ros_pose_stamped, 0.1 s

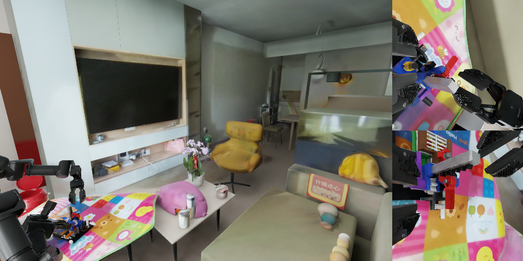R 315 -76 159, 77 11 -62, 10 -99 -6, 29. L 440 4 214, -46 -55 -69, -76 64 -1, 26. Camera -243 -1218 1021, 89 39 -24, 41 -91 0
right_pose: {position: {x: 0.3151, y: -0.0764, z: 0.1594}, orientation: {x: -0.900, y: -0.033, z: -0.432, w: 0.047}}
right_gripper: {position: 0.0289}
left_pose: {position: {x: 0.4404, y: 0.0043, z: 0.2140}, orientation: {x: 0.387, y: -0.835, z: 0.168, w: 0.354}}
left_gripper: {position: 0.0255}

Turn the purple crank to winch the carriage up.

right_pose: {position: {x: 0.2951, y: -0.0489, z: 0.1393}, orientation: {x: -0.886, y: -0.026, z: -0.460, w: 0.059}}
right_gripper: {position: 0.0283}
left_pose: {position: {x: 0.4404, y: 0.0042, z: 0.2140}, orientation: {x: 0.388, y: -0.834, z: 0.169, w: 0.354}}
left_gripper: {position: 0.0245}
